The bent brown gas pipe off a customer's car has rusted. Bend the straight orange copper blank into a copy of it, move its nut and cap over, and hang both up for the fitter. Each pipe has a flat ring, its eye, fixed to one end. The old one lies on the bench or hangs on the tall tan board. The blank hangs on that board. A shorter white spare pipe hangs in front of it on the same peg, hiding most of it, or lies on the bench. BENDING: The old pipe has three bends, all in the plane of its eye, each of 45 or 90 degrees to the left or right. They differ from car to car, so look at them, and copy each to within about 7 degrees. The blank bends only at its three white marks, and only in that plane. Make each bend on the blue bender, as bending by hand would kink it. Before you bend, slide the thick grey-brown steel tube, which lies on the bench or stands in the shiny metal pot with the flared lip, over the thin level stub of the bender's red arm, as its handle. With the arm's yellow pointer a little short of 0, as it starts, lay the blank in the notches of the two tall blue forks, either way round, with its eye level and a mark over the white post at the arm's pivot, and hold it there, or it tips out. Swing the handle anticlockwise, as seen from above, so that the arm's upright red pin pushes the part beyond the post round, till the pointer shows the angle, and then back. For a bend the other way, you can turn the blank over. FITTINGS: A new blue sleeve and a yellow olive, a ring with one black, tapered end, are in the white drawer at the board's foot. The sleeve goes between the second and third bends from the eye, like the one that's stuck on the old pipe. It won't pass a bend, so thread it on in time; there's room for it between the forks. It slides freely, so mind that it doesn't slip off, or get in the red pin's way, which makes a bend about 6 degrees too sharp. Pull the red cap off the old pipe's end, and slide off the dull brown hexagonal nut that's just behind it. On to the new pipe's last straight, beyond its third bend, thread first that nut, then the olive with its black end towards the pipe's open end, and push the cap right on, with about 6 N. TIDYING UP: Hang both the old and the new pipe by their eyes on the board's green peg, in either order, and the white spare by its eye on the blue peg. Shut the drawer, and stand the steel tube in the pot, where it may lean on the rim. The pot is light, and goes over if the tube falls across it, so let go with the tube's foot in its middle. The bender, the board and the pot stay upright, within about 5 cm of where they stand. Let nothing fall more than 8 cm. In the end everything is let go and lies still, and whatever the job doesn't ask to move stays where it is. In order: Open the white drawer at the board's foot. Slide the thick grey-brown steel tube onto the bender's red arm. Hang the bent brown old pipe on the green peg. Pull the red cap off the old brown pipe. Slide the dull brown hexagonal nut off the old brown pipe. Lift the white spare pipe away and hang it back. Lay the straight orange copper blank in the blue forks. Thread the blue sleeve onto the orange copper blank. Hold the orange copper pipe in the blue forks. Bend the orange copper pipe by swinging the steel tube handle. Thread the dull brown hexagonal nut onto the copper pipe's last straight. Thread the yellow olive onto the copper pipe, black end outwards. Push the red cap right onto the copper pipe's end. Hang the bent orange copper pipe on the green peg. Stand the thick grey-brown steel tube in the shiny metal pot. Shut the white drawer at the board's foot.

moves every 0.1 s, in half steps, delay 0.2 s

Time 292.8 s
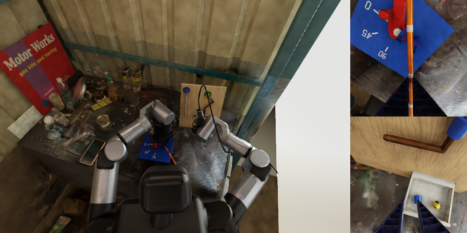C551 R542747427498581559598489518023e586688340 L485734388500600500588500548007e441670345

R510502495492496499500e498508502
R512502495492498499500
R508504495492498499500
R506502496494498500500
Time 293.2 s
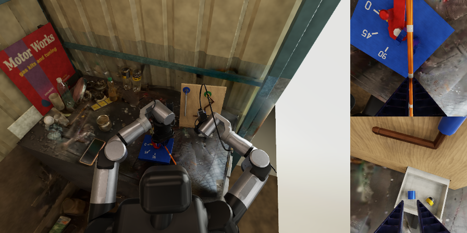C551 R545747426498585553597489521023e585688340 L485734388500600500588500548007e441670345

hold
hold
hold
hold
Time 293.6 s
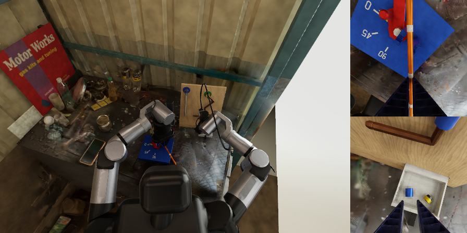C551 R546748425498586551597489522023e585688341 L485734388500600500588500548007e441670345

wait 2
R500514504
R500526506500502500500
R502530504
R502524504
R502518506
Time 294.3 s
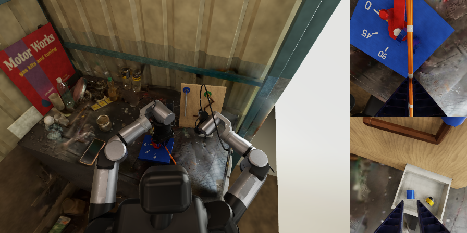C551 R546751426498586551597490522023e585689341 L485734388500600500588500548007e441670345

R502516506
R502512504
R502512504
R502512506
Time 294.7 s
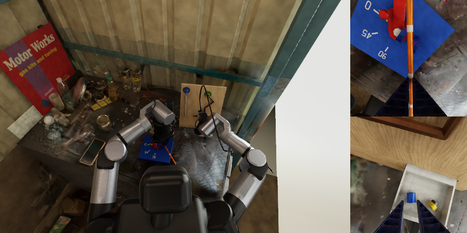C551 R546754427498586550597490522023e584691342 L485734388500600500588500548007e441670345

R502514506
R502510504
R502506502500502500478
R502504500500500500478
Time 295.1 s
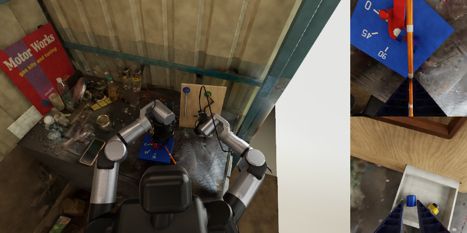C551 R546756428498586550597490522023e583692342 L485734388500600500588500548007e441670345

R502502500500500500487
R502502500500500500487
R502502500500500500487
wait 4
R500478498
R500454496
R487448481497498510490
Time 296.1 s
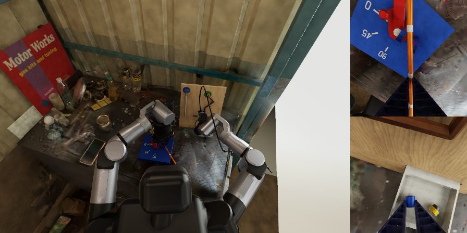C551 R546756428498586550597490522015e583691342 L485734388500600500588500548007e441670345

R475460462495496520490
R470476448492496526490
R464484439490494529490
R473492456492496522490
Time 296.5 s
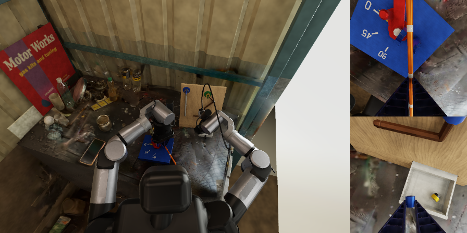C551 R543748422489587547597500523015e587688339 L485734388500600500588500548007e441670345

R473490456493496520490
R464488443490494527490
R475490456494496522490
R477492456493496520490
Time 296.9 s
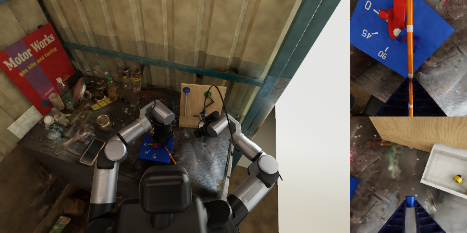C551 R536745411471587540595520526015e593688334 L485734388500600500588500548007e441670345

R466488443490494525490e524512470
R475490456493496520490e520512475
R473492454492494522490
R466488443492494527490
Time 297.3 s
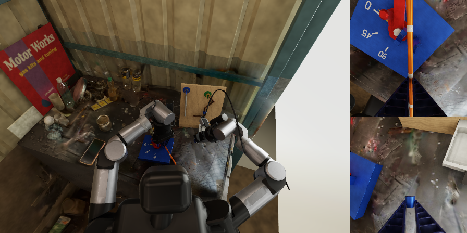C551 R531744402457583535590535527015e597688328 L485734388500600500588500548007e441670345

R477492456493496520490
R475492454493496520490
R468488444490494527490
R477492454493496520490
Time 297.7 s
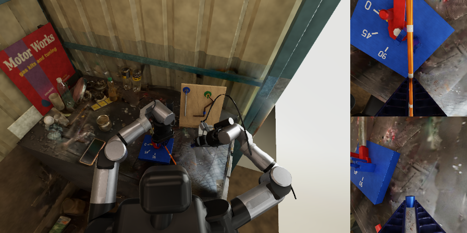C551 R524741392441576527581552527015e602689322 L485734388500600500588500548007e441670345

R475494454493496520490
R466488441490494527490
R477494454490496521490
R477492454493496520490
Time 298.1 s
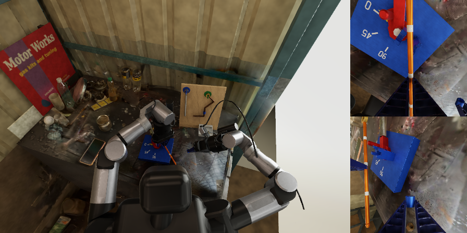C551 R518739381428566521569568526015e605689316 L485734388500600500588500548007e441670345

R468488444492494526490
R473494452491496519490e510518477
R475494454491496519490e508524478
R472488450492496524490
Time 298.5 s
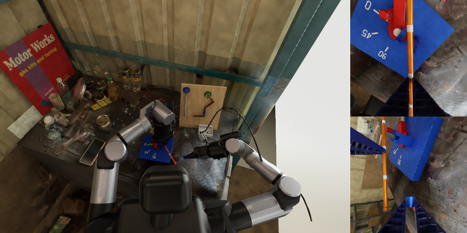C551 R513737371417554514556580523015e607690310 L485734388500600500588500548007e441670345

R475494452492496522490
R486496473495496512490
R487496479495498510490
R484494477495498512490
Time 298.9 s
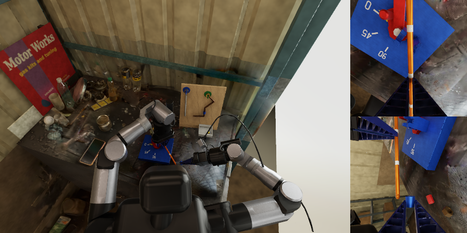C551 R508735363410542509543588520015e609694306 L485734388500600500588500548007e441670345

R484496475495498510490
R487494481497498508490
R489494483497498508490
R491496485497498508490
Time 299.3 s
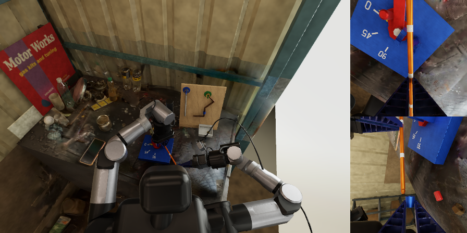C551 R505735359407536507537591518015e609697305 L485734388500600500588500548007e441670345

R493496487500498506490
R490498495
R488498501498498504490
R490498503
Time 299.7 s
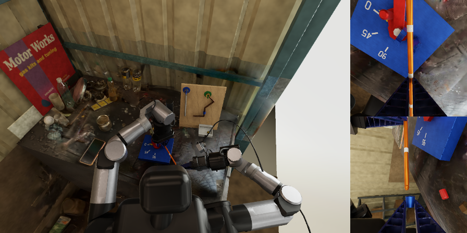C551 R504734356406532506533593517015e609699304 L485734388500600500588500548007e441670345

R496498502
hold
hold
hold
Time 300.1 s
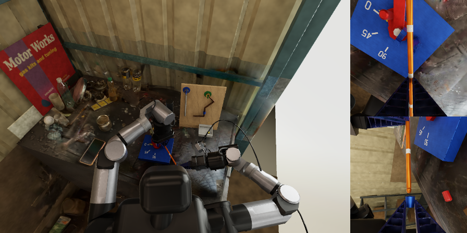C551 R503734357405531505531594517015e609700305 L485734388500600500588500548007e441670345

R498498502
R496496506498502500490
R495498508
R495500508
R495500510
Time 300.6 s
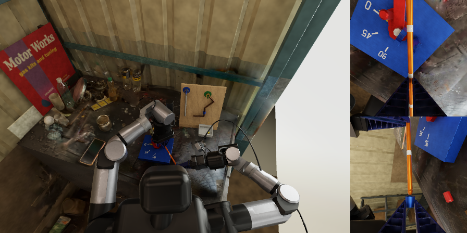C551 R502733358405531506531594516015e608700306 L485734388500600500588500548007e441670345

R495500510
R493502510
R493500512
R495500510
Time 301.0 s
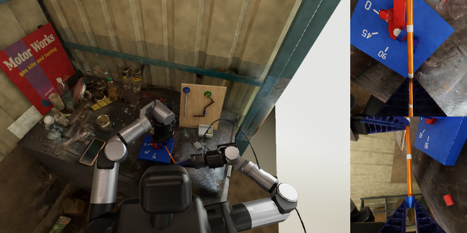C551 R501733359405531506532594515015e608701307 L485734388500600500588500548007e441670345

R495500510
R493500510
R493500510
R496500506
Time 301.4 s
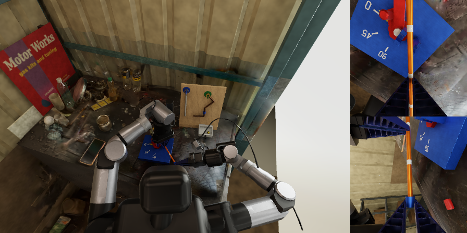C551 R500733361405531506531594515015e607702309 L485734388500600500588500548007e441670345

hold
hold
hold
R491500517
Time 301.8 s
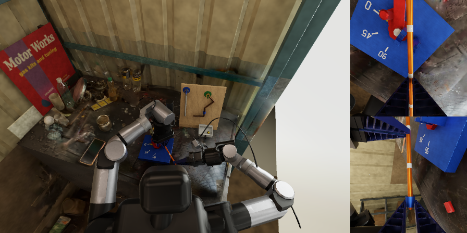C551 R499733362405531506532594515015e606703310 L485734388500600500588500548007e441670345

R482500533
R477500540
R479500541
R479500541
R479500541
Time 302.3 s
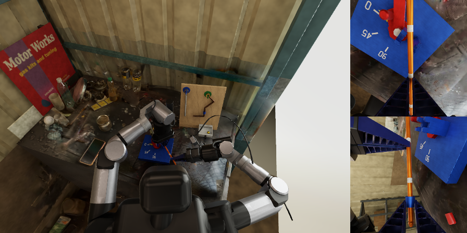C551 R496733369405531506531594515015e603706316 L485734388499600500588500548007e441670345

R479500539
R479500539
R484500529
R489500519
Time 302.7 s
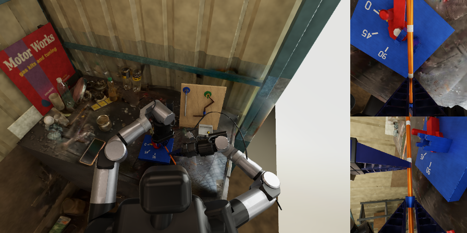C551 R492734376405531506531594515015e599709323 L485734388499600500588500548007e441670345

R495500510500500500517
R498498504500498500517
R500500500500498500513
hold
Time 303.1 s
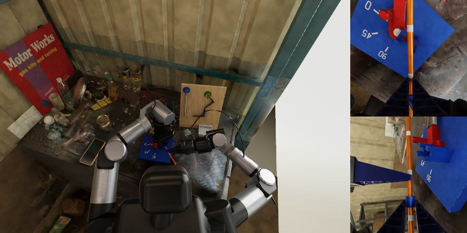C551 R490734380405531506531594516023e595710327 L485734388499600500588500548007e441670345

hold
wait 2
R528494498498502502500
R559486494
R546490499
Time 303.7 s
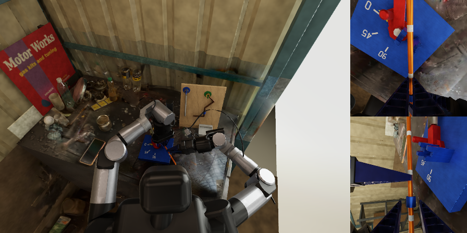C551 R490733380405531505531594515030e596710326 L485734388499600500588500548007e441670345

R545500493497506510500e517518463 L495502486
R557506484493508520500e522532445 L492504471
R557510484491508517500 L490504469
R559508486493508518500 L490504469
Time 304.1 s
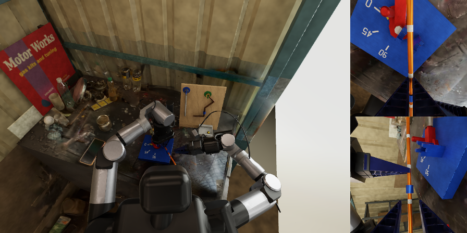C551 R499731379404527506528595514030e599710321 L485735387499600500588500548007e440670345

R563510485493510520500 L488504469
R559514486491510517500 L490504471
R535508490495506512500 L495502482
R527504494497504510500 L498500494500506498493
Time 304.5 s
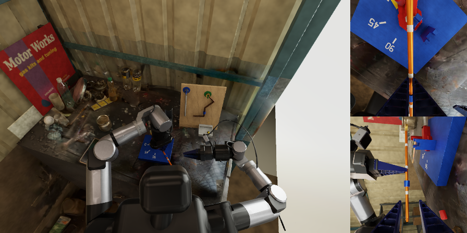C551 R513734375401512511513599506030e603715310 L483736380499600500588501548007e431668344

R529504492497504510500 L498498500500510498493
R530506494495506510500 L498498502500512500494
R524504496495504508500 L498498502500510500493
R518504495498502506500 L500498502500506500493
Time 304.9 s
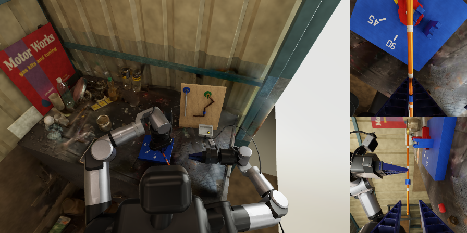C551 R519735373401505514505600503030e604718305 L483736378500600500590500543007e429668344

R514502497500502504500 L498500500500504500493
R512502497498502504500 L498500500500506500493
R512500497498502504500e495518488 L498498500500506500493
R512502497500502504500e493520487 L498498502500504500493
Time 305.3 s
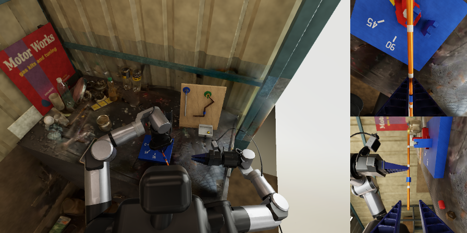C551 R522736372401502516502600501030e604719302 L483736378500600500592500540007e429668344

R514500499500502504500 L498498502500504500493
R510502501
L500498500502540500493
L500500502502576500493
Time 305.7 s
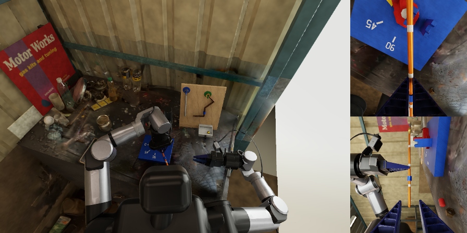C551 R525736371401499517499600500030e603722300 L483736378500600500593500536007e430668344

L500500498500586500494
L500500500500586500494
L500498500500586500494
L500498500500586500494
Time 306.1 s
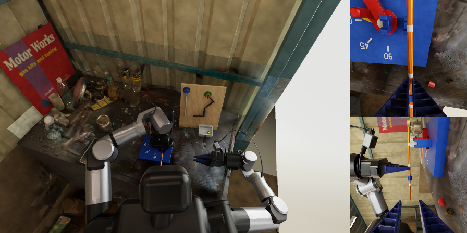C551 R525736371401499517499600500030e603722300 L482736379500600500599500483007e431670345

L500498500500586500494
Re496510496 L500500500500586500494
Re496510496 L500500498500586500494
L498500498500586502494
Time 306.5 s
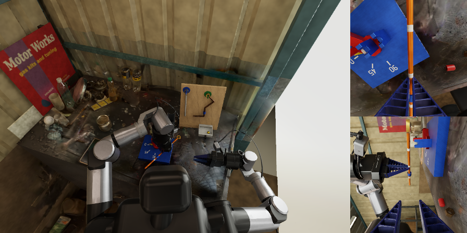C551 R525736371401499517499600500030e603722300 L483736379501600500568500426007e431671345

L500500500500586502494
L500500500500586500494
L500498498500564500494
L498498500500540500494
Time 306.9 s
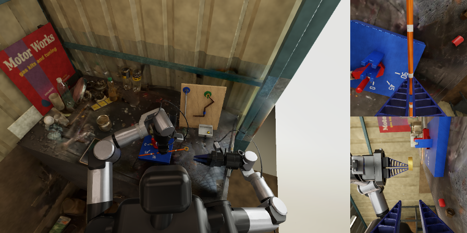C551 R525736371401499517499600500030e603723300 L483736379500600500508500400007e431672346

L498498502500520500494
L496498502e496490496
L496498502e496488496
L496496504
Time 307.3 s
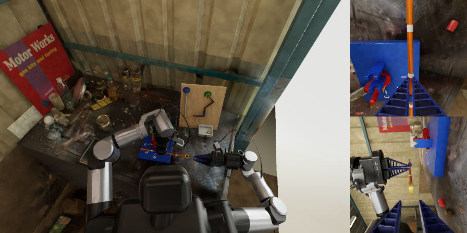C551 R525736371401499517499600500030e603723300 L483736378500600500482500402007e431673346

hold
hold
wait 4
R482500503
R468500506
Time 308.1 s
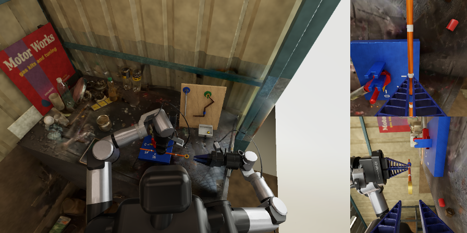C551 R525736371401499517499600500030e603723300 L483736379500600500482500402007e431671345

R470498504
R476498502
R478498504500502500500
R478498502
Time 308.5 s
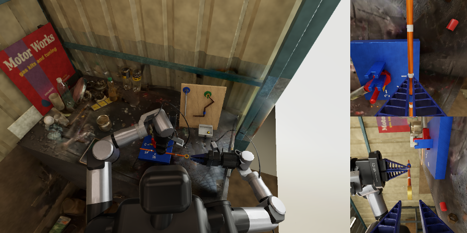C551 R521736372401499517499600500030e602724301 L483736379500600500482500402007e431671345

R482498501
R484500501
R484498503
R484498503
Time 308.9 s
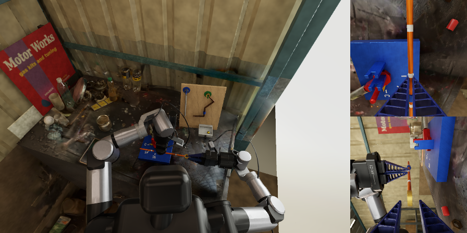C551 R517736373402499518499600500030e601725301 L483736379500600500482500402007e431671345

R484498501
R488498499
R494498500500500500470
R498500500500500500470
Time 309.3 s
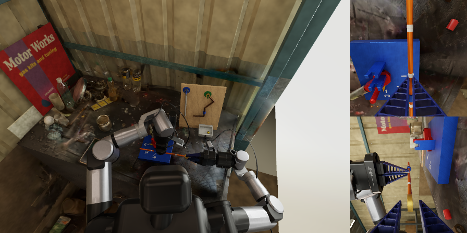C551 R515736373402499518499600500030e601725302 L483736379500600500482500402007e431671345

R498500500502500500484
R498500500502500500494
R498500500500500500494
R498500500500500500494
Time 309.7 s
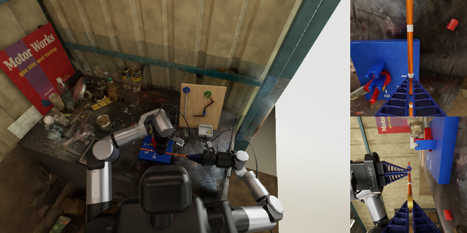C551 R514736373402499518499600500008e601726302 L483736379500600500482500402007e431671345

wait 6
L500500500500500500524
L500500500500500500524
L502500500500500500517
hold
hold
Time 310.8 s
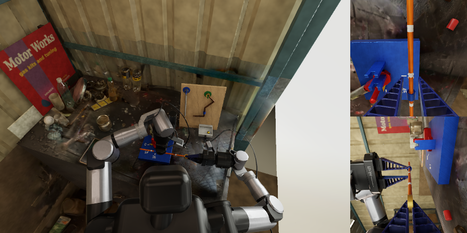C551 R514736373402499518499600500008e601726302 L482736379500600500482500402027e431671345

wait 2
L500472502500498498500
L498442506
R505496510 L492454533504484494515
R509494521 L486482557507472490515
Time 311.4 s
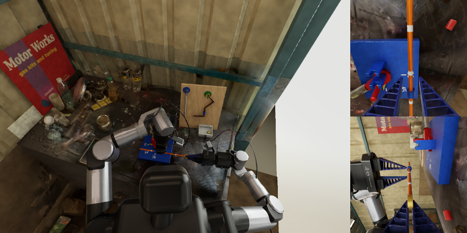C551 R514736373402499518499600500008e601726302 L483733379500600499483500402029e431670345

R510496525 L479502569507466488508
R510498525498500498494 L477510571507464488500
R507498517 L483510547503476492500
R507498517 L485510547503476492500
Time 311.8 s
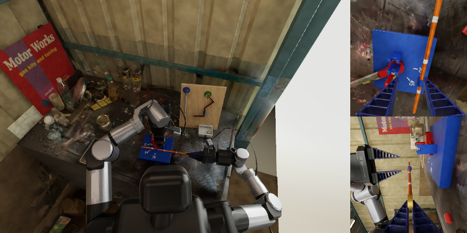C551 R515735377402499518499600500008e600725305 L480728390507600505501505400043e431669344

R509500519500500496494 L484512561505470490500
R507500517 L485512545505478492500
R509500517 L485512541505476492500
R511500521 L482512553505468488500
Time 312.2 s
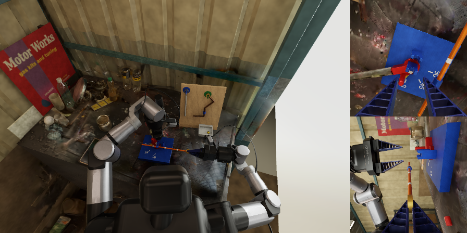C551 R516734380402500518500600500008e599725308 L478730399512599509518507402043e432671345

R510496525498500498494 L476516554507462488500
R510496525 L479516547507462488500
R510498523 L477514536507464488500
R508502523498502498494 L478514532507464486500
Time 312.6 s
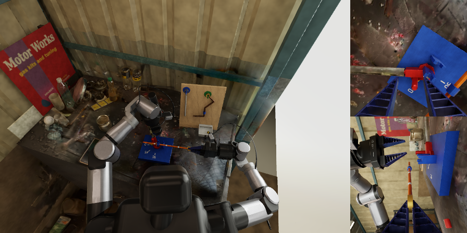C551 R518733384402501517501600500008e598724312 L475732410517597518542509410043e430673346

R507504519 L478516526507466488500
R505506514 L478516526507464488500
R503508510 L480516527507464488500
R503510508 L478516524505466488500
